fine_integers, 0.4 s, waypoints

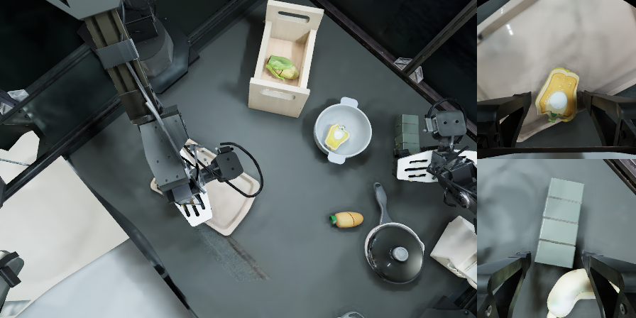R 275 -133 23, 39 40 -83, 78 -63 6, 55. L -151 138 23, -1 0 -100, -30 -95 0, 58. Camera -123 4 710, 15 17 -97, 73 -69 -1
27530,-13348,2335,-25462,-12413,-8051,5456,-15052,13835,2252,-31044,4739,126,5828

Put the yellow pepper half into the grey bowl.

27598,-13253,2204,-25461,-12408,-8027,5234,-15071,13766,1720,-31064,4743,128,5874
